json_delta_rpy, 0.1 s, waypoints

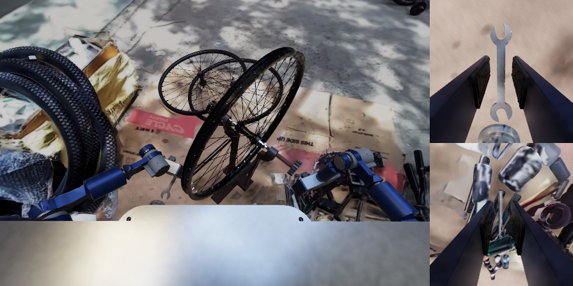R 419 -379 61, 4 2 -100, 36 -93 0, 19. L 507 189 55, 19 -9 -98, -38 -92 0, 25. Base. Camera 120 2 918, 54 0 -84, 0 -100 0

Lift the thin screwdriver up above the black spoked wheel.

{"right": {"position": {"x": 0.1, "y": -0.2, "z": 0.0}, "rotation": {"roll": 0.6, "pitch": 0.1, "yaw": -0.2}, "grip": 0.20}, "left": {"position": {"x": -0.2, "y": 0.2, "z": 24.2}}, "base": {"forward": -0.2, "left": 0.2, "turn_left": 0.0}}
